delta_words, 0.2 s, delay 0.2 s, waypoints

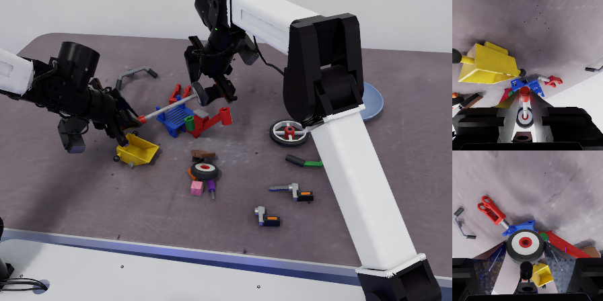R -61 457 709, -35 91 24, 46 39 -80, 55. L -193 484 646, 48 71 52, -46 -30 83, 16. Camera 550, -1 66 75, 100 1 0

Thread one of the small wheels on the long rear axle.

R left 8 up 2 near 3 tipaway 0 close 13 L up 1 cw 1 close 16
